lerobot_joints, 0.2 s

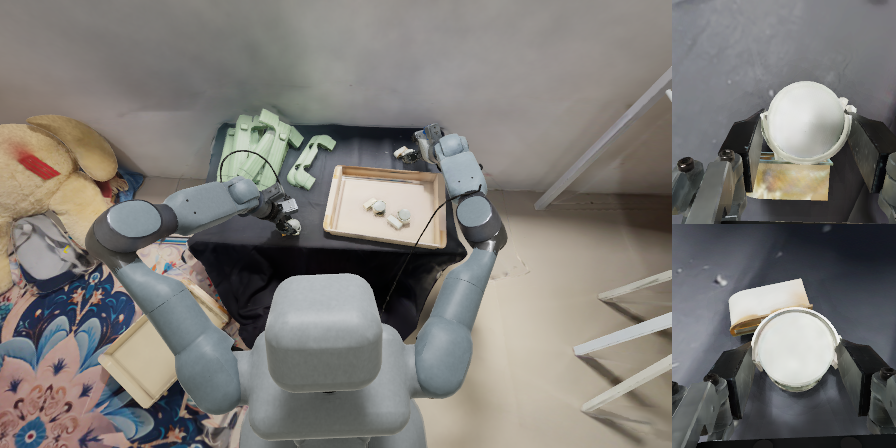R joints 29 61 -98 32 102 -29 -28, 815 -326 407, 57 23 -79, 38 -92 0, 50. L joints -60 -57 119 -94 -87 20 29, 517 115 408, 13 -40 -91, -94 -33 1, 50. Camera -84 -11 1525, 48 -2 -88, -4 -100 0
{"right_j1.pos": 29.2, "right_j2.pos": 61.0, "right_j3.pos": -98.3, "right_j4.pos": 31.9, "right_j5.pos": 101.6, "right_j6.pos": -28.8, "right_j7.pos": -28.4, "right_grip.pos": 49, "left_j1.pos": -60.2, "left_j2.pos": -56.8, "left_j3.pos": 119.1, "left_j4.pos": -94.2, "left_j5.pos": -87.0, "left_j6.pos": 20.5, "left_j7.pos": 29.0, "left_grip.pos": 49}

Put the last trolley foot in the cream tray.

{"right_j1.pos": 34.3, "right_j2.pos": 58.5, "right_j3.pos": -98.3, "right_j4.pos": 37.2, "right_j5.pos": 101.4, "right_j6.pos": -31.4, "right_j7.pos": -27.0, "right_grip.pos": 32, "left_j1.pos": -65.3, "left_j2.pos": -55.6, "left_j3.pos": 118.9, "left_j4.pos": -96.2, "left_j5.pos": -87.6, "left_j6.pos": 23.0, "left_j7.pos": 31.4, "left_grip.pos": 32}
